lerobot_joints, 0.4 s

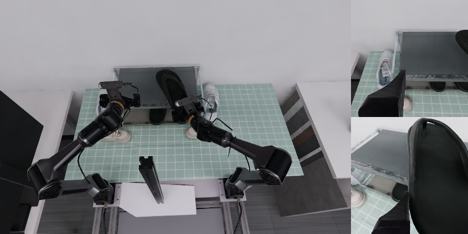R joints 50 72 -50 -60 27 74, 313 -69 259, 78 33 -53, 37 -93 -3, 90. L joints -51 68 -73 47 65 -57, 306 174 368, 82 1 -58, 1 -100 -1, 99. Camera -187 -15 1040, 50 -3 -87, -4 -100 1
{"right_j1.pos": 49.9, "right_j2.pos": 72.4, "right_j3.pos": -49.7, "right_j4.pos": -60.2, "right_j5.pos": 27.1, "right_j6.pos": 74.0, "right_grip.pos": 90, "left_j1.pos": -50.7, "left_j2.pos": 67.7, "left_j3.pos": -72.8, "left_j4.pos": 46.9, "left_j5.pos": 64.8, "left_j6.pos": -57.2, "left_grip.pos": 99}

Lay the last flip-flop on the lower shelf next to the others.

{"right_j1.pos": 59.3, "right_j2.pos": 68.6, "right_j3.pos": -46.7, "right_j4.pos": -58.3, "right_j5.pos": 29.5, "right_j6.pos": 74.0, "right_grip.pos": 50, "left_j1.pos": -50.7, "left_j2.pos": 67.7, "left_j3.pos": -72.8, "left_j4.pos": 46.9, "left_j5.pos": 64.8, "left_j6.pos": -57.2, "left_grip.pos": 100}
